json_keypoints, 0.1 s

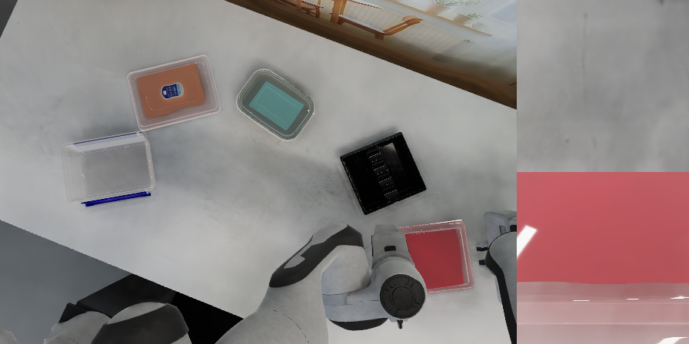R 542 -519 35, -13 23 -96, 86 51 0, 22. L 434 -332 36, 12 -20 -97, 87 50 0, 24. Camera 438 -14 973, 8 4 -100, 40 -92 0
{"right": {"points": [558.2, -546.3, 150.6, 524.2, -529.8, 34.8, 560.1, -508.6, 34.8]}, "left": {"points": [419.6, -307.9, 152.9, 452.7, -321.5, 36.3, 414.7, -343.5, 36.3]}}

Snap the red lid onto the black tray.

{"right": {"points": [561.6, -547.9, 140.3, 528.4, -534.2, 23.8, 565.6, -512.6, 23.6]}, "left": {"points": [424.2, -312.8, 138.1, 458.4, -326.5, 21.7, 420.1, -348.8, 21.5]}}
